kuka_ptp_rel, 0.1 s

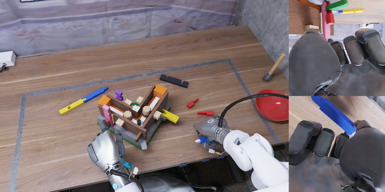R joints -51 -78 -58 -155 -56 -66 42, 342 -203 69, -1 -10 -99, -99 11 0, 19, tips -29 -143 246, -29 -173 249, -8 -135 151, 11 -139 143, 32 -146 135. L joints 86 16 41 -127 68 54 28, 421 120 158, 77 -18 -61, 54 70 47, 25, tips -21 150 239, -20 182 240, 0 141 147, 18 144 139, 35 150 128. Camera 48 86 883, 55 -12 -83, -21 -98 0

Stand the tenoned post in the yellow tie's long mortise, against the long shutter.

R: PTP_REL {A1 0.09, A2 -1.28, A3 3.63, A4 -1.30, A5 8.69, A6 0.97, A7 -5.68}
R: GRIP(0.0)
L: GRIP(24.5)
